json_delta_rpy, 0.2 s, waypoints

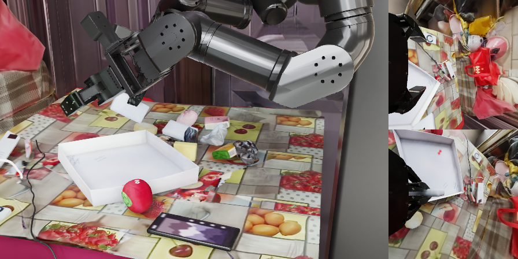R 442 -33 132, 40 26 -88, 49 -87 -3, 8. L 462 227 197, 81 -13 -58, -16 -99 -1, 107. Camera -21 1116 510, 23 -91 -35, -97 -25 1

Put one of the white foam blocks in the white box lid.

{"right": {"position": {"x": 47.9, "y": 45.2, "z": 1.6}, "rotation": {"roll": 0.2, "pitch": -3.0, "yaw": 8.4}, "grip": 0.00}}
